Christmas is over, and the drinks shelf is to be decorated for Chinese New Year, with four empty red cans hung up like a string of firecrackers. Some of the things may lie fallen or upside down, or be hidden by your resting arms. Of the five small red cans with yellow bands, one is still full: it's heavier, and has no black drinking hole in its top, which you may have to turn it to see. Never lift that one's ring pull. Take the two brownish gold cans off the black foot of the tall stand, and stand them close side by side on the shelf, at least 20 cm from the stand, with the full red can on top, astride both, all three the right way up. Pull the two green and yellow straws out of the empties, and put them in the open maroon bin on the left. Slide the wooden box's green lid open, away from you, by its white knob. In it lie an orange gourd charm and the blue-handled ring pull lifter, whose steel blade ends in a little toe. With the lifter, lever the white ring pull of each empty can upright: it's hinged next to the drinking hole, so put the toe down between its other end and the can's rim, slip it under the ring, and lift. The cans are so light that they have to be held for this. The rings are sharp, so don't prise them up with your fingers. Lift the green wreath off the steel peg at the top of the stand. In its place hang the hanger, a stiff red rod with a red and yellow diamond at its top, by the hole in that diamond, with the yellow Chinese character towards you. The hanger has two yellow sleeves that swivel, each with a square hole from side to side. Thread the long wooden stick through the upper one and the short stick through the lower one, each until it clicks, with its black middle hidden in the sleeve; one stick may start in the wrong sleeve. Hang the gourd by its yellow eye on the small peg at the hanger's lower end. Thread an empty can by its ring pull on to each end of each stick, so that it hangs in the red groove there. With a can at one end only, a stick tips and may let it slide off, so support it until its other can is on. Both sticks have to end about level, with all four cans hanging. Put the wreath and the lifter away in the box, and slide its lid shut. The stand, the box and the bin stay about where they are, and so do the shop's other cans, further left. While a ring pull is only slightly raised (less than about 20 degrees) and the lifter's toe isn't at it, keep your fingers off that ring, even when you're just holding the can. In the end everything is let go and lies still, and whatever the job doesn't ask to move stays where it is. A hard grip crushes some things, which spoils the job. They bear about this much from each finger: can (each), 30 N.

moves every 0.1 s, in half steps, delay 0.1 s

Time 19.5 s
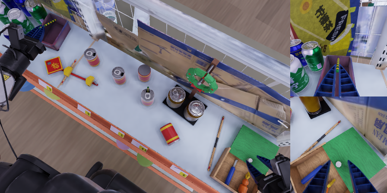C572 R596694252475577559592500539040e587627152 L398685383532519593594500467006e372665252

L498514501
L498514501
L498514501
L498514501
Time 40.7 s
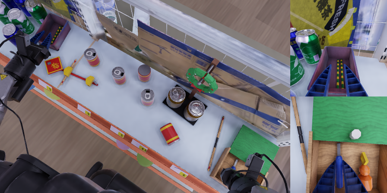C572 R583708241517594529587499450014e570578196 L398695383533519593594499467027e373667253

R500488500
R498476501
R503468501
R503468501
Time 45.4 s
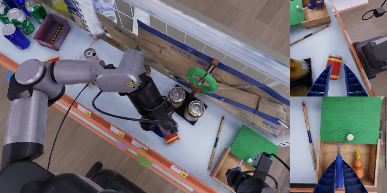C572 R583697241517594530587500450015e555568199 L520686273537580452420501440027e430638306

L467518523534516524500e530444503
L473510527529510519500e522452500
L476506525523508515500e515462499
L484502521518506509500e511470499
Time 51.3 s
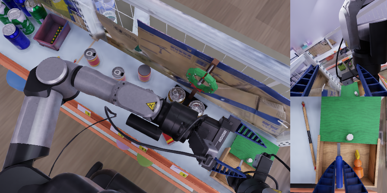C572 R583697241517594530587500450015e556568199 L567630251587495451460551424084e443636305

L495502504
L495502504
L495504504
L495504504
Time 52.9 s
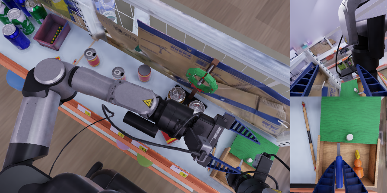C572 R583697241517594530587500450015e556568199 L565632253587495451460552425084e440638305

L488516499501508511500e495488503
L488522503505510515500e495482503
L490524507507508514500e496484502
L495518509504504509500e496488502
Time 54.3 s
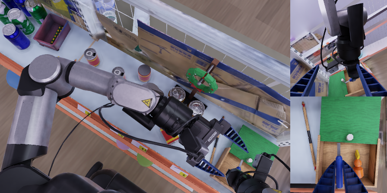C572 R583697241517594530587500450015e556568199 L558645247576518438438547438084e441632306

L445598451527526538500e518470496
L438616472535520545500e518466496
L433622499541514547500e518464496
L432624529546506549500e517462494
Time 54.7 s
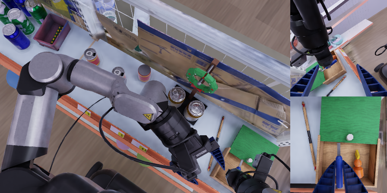C572 R583697241517594530587500450015e556568199 L545668241555554437417535458084e444625305

L436616560550498547500e518462491
L440596582550490543500e516464492
L448576599550484538500e514468491
L458554601547482528500e514470491
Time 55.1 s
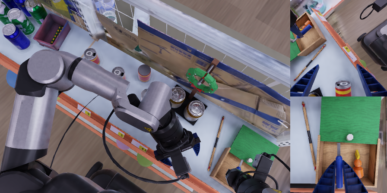C572 R583697241517594530587500450015e556568199 L533689258535587465410521461084e447618303

L469532593541482520500e510474493
L478518573531484514500e506482495
L488508544519490506500e505490496
L495502513508498503500e504496498
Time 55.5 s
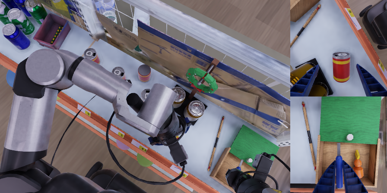C572 R583697241517594530587500450015e556568199 L528694273528595490413521455084e448615302

hold
hold
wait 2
L501512502511498504500
L501524502520496510500
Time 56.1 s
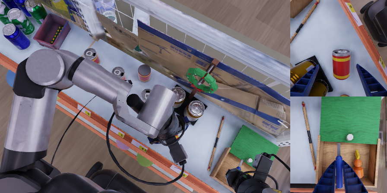C572 R583697241517594530587500450015e556568199 L528694274527596494413521455084e451614301

L496528497522498514500
L497528499524496513500
L499530503526496512500
L500528500523498511500
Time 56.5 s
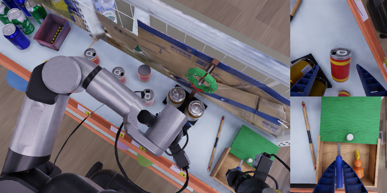C572 R583697241517594530587500450015e556568199 L528700274518598511413521456084e461612296

L499526503523496511500
L499526503524494513500
L498528501522496514500e559492451
L500516500512498507500e535488467
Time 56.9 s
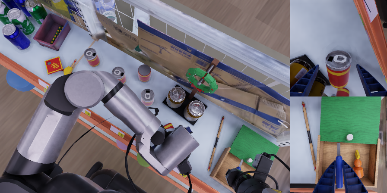C572 R583697241517594530587500450015e556568199 L527706274509596527413521456084e471612290

L499504503505500502493
L499500503500500500493
L498502501500500500486
L498502501500500500486
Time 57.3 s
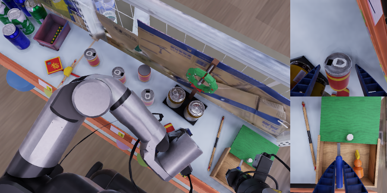C572 R583697241517594530587500450015e556568199 L528706274508595529413521456074e474611287

L497502499500500500486
L497500499500500500486
L498500501500500500486
L500500500500500500486
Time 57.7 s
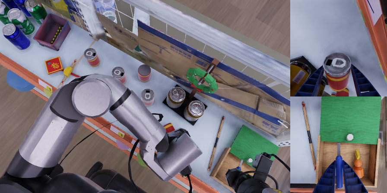C572 R583697241517594530587500450015e556568199 L527706274508595529413521456052e474611287

L500500500500500500486
L500500500500500500486
L500500500500500500493
L500500500500500500493
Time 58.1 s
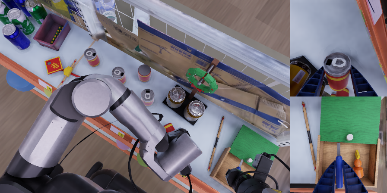C572 R583697241517594530587500450015e556568199 L527706274508595529413521456052e474610287

L500488500500500500493
L500476500
L502472499
L502474499486504494490
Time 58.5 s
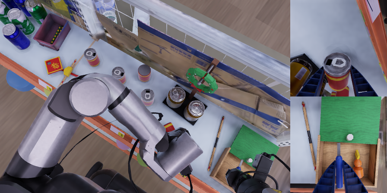C572 R583697241517594530587500450015e556568199 L527703274508595529413521456052e471609289

L501476497471508485490
L500476500464506482490
L498478496464506484490
L501476497464506484490
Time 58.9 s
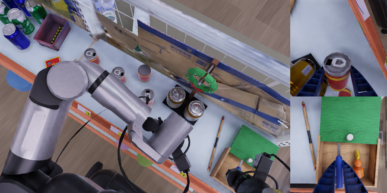C572 R583697241517594530587500450015e556568199 L528698274520598506412521457052e459610297

L501476497464506482490
L499486498479502488490
L498496501492498497490
L500498496
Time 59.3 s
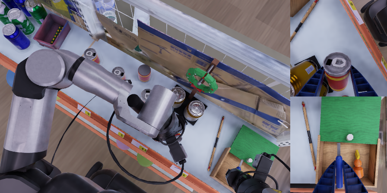C572 R583697241517594530587500450015e556568199 L528695274527596490413521456052e449613302

hold
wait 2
L506502486486500494490e488520508
L524502471460498482490e463554520
L527500478456494479490e457564521
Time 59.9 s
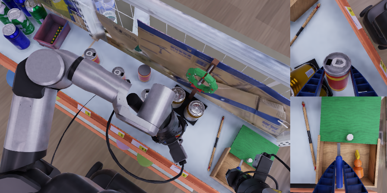C572 R583697241517594530587500450015e556568199 L530695270533592478413520455052e447616303

L516500497477492489490e474538510
L504500500494498496490
L502498499
hold
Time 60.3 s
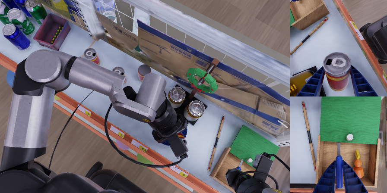C572 R583697241517594530587500450015e556568199 L532695269538587470415520450052e442623305

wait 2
L499500494496500500490e498506501
L499506476483502497490e491524504
L500510458470502492490e480548505
L501510446456500488490e468570507
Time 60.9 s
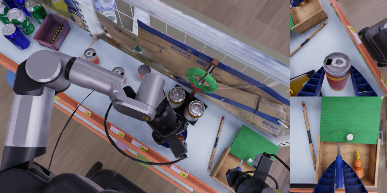C572 R583697241517594530587500450015e556568199 L532695264540582460415517450052e440628305

L502504445448496481490e456584501
L507498459445488478490e446592495
L511494477446480475490e440596487
L513494500449474473490e436594478
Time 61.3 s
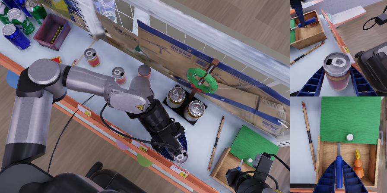C572 R583697241517594530587500450015e556568199 L534694255555554437421510440052e431644304

L510498524455468475490e432584471
L505506542462464481490e435572467
L499514549471466485490e444558467
L495516545480472490490e457542472
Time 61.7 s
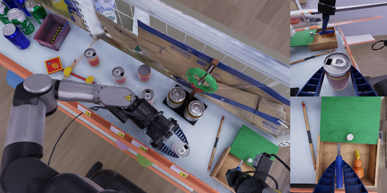C572 R583697241517594530587500450015e556568199 L536694262576527441438503422052e420658300

L494512529489482496490e473524482
L496506511496494500490e489510492
hold
hold
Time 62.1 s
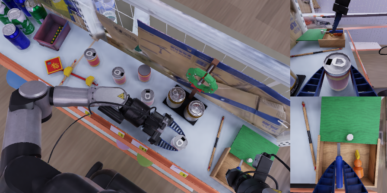C572 R583697241517594530587500450015e556568199 L535695266581523445444500417052e415663297

hold
hold
L500504500
L500508500
L500508500
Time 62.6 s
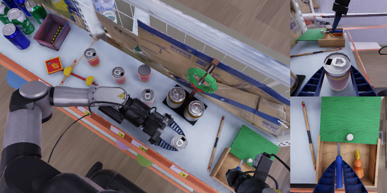C572 R583697241517594530587500450015e556568199 L535696266580523445444499417052e415663296

L500508500
L500508500
L500508500
L500508500
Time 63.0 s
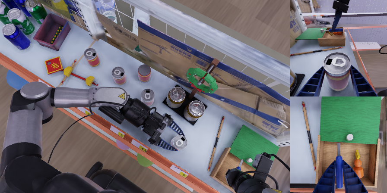C572 R583697241517594530587500450015e556568199 L535697266580523445444499417052e415664296

L500508500
L500508500
L500508500
L500506500
